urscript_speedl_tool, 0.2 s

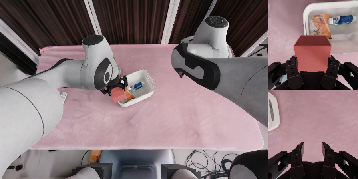R 247 664 376, 0 100 0, 92 0 39, 40. L -111 672 280, 10 98 -14, 94 -4 34, 57. Camera 866, -3 92 40, 100 3 0

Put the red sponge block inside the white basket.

speedl(in_tool([0.000, 0.000, 0.000, 0.00, 0.00, 0.00]), a=5) # right
rq_move(135) # right
speedl(in_tool([0.016, 0.137, 0.003, -0.05, 0.00, -0.05]), a=5) # left
rq_move(205) # left
